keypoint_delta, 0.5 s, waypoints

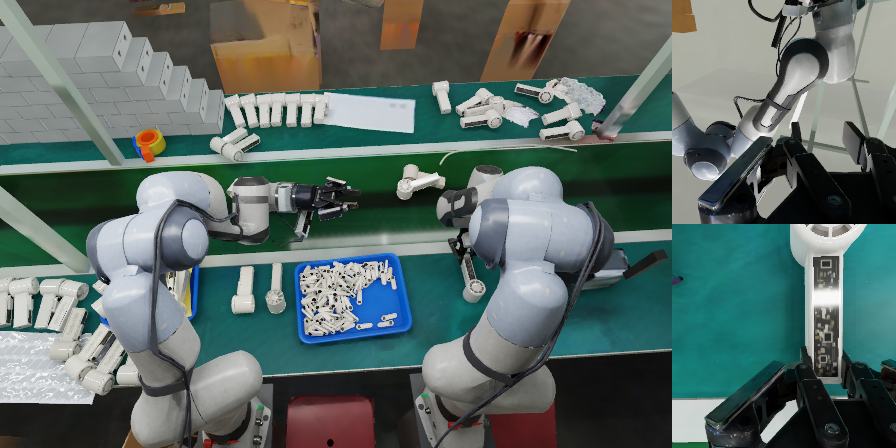R 409 1170 570, 2 95 -33, -100 0 -5, 26. L 46 902 626, 97 -18 -16, 17 7 98, 44. Camera 1192, -1 86 52, 100 1 0

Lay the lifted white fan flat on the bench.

R499489501519500500483500499 L472495524503548497501551489
